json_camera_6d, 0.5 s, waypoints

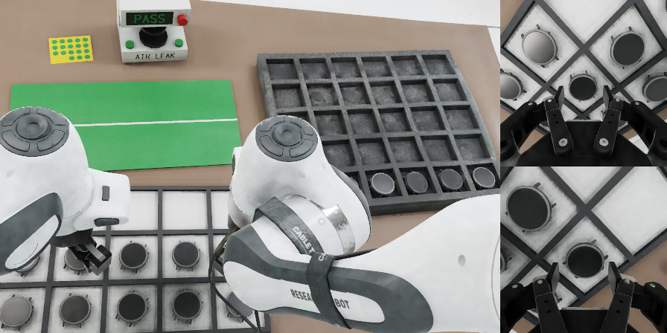R -16 143 880, -16 51 84, 63 -60 49, 60. L -267 135 837, -14 50 85, 77 60 -23, 60. Camera 858, 15 -51 -85
{"right": {"position": [-0.016, 0.143, 0.880], "rotation": [-0.758, -0.612, 0.228, 0.632, -0.601, 0.489], "gripper": 0.060}, "left": {"position": [-0.267, 0.135, 0.837], "rotation": [0.626, -0.622, 0.470, 0.767, 0.600, -0.228], "gripper": 0.060}}

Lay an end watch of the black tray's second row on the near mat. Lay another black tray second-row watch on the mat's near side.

{"right": {"position": [-0.021, 0.143, 0.887], "rotation": [-0.747, -0.617, 0.247, 0.649, -0.598, 0.470], "gripper": 0.060}, "left": {"position": [-0.267, 0.139, 0.845], "rotation": [0.645, -0.604, 0.468, 0.750, 0.617, -0.238], "gripper": 0.060}}
